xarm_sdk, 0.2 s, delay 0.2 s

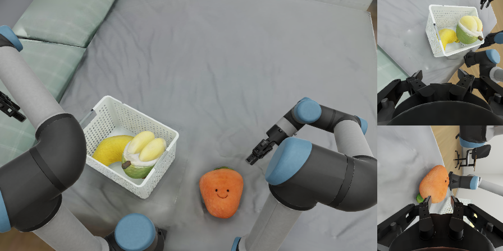R 375 -56 142, -70 53 -47, -38 28 88, 47. L 224 724 345, 0 -46 -89, -50 -77 40, 85. Camera -150 36 1180, 50 14 -86, 28 -96 0
right.set_servo_cartesian([375.1, -56.5, 141.6, 118.1, 0.4, -126.8])
right.set_gripper_position(465)
left.set_servo_cartesian([224.2, 724.1, 345.3, 155.8, -13.4, -27.0])
left.set_gripper_position(849)

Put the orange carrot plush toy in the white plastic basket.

right.set_servo_cartesian([372.5, -55.4, 135.6, 118.1, 0.2, -126.8])
right.set_gripper_position(850)
left.set_servo_cartesian([224.2, 724.0, 345.4, 155.8, -13.5, -27.0])
